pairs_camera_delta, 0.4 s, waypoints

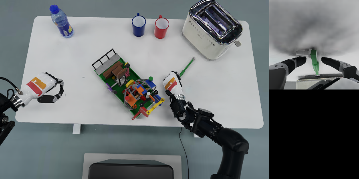R 209 -40 1074, 41 -26 88, -73 -67 14, 26, tips -8 107 204, -9 157 208, -16 119 145, -37 123 145, -55 128 144. L -289 10 833, 55 28 79, 39 -92 5, 0, tips -17 137 179, -10 163 178, 1 134 131, 21 141 129, 39 150 128. Camera 1023, 0 -29 -96

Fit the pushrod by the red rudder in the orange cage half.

R: position x=+0 y=-1 z=-4 rotation rx=+0.0 ry=+0.1 rz=-0.1 grip=-26 thumb thumb_x=+0 thumb_y=+10 thumb_z=-2 index index_x=+0 index_y=-8 index_z=-4 middle middle_x=+0 middle_y=+0 middle_z=+0 | L: position x=+0 y=+0 z=+0 thumb thumb_x=+0 thumb_y=+0 thumb_z=+0 index index_x=+0 index_y=+0 index_z=+0
